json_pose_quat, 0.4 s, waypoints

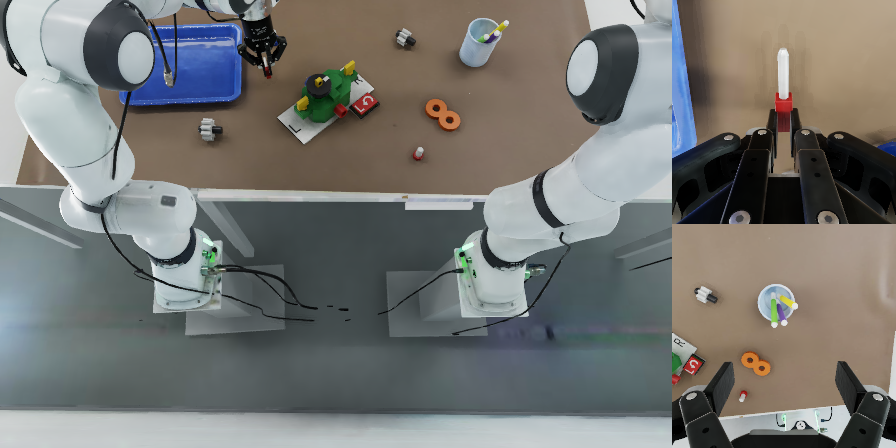R 555 -410 365, 0 0 -100, -14 -99 0, 88. L 474 199 45, -25 -6 -97, 25 -97 -1, 12. Camera -281 14 1001, 31 -1 -95, 1 -100 1
{"right": {"position": [0.555, -0.410, 0.365], "rotation": [0.000, 0.998, -0.068, -0.002], "gripper": 0.088}, "left": {"position": [0.474, 0.199, 0.045], "rotation": [0.013, 0.983, 0.126, -0.130], "gripper": 0.012}}

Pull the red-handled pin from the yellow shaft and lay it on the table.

{"left": {"position": [0.471, 0.199, 0.026], "rotation": [0.017, 0.985, 0.115, -0.130], "gripper": 0.000}}
